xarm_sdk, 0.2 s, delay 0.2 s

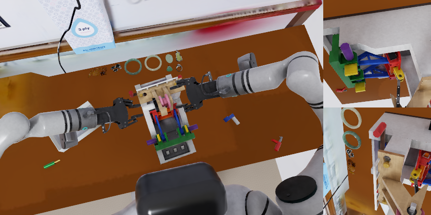R 316 -89 279, 19 74 -64, -92 -10 -38, 52. L 309 41 248, 8 -83 -55, 99 2 11, 25. Camera 118 7 975, 25 -6 -97, -22 -97 0
right.set_servo_cartesian([315.9, -88.5, 279.4, -149.2, 41.5, -62.2])
right.set_gripper_position(692)
left.set_servo_cartesian([308.6, 40.5, 247.6, 168.2, 56.0, 81.4])
left.set_gripper_position(334)

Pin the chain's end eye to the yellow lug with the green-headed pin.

right.set_servo_cartesian([316.2, -88.6, 289.4, -149.1, 41.3, -62.0])
right.set_gripper_position(687)
left.set_servo_cartesian([292.4, 138.5, 200.6, 142.2, 31.9, 40.7])
left.set_gripper_position(337)
